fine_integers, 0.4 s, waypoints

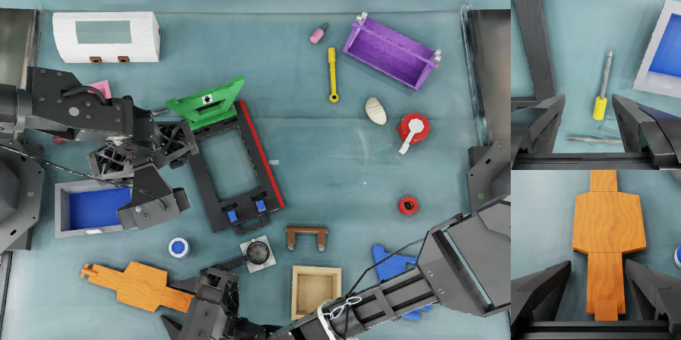R -178 136 15, 24 84 -49, 96 -28 -1, 48. L 36 161 86, 0 0 -100, -35 94 0, 42. Camera -155 2 783, 26 0 -97, 1 -100 0
-17791,13582,1527,-18320,-13691,-10638,4756,3631,16136,8588,-5546,30910,-40,4187

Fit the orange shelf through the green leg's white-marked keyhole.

-17131,13786,1617,-18402,-13640,-10667,4810,3605,16134,8581,-5564,30913,-28,4324
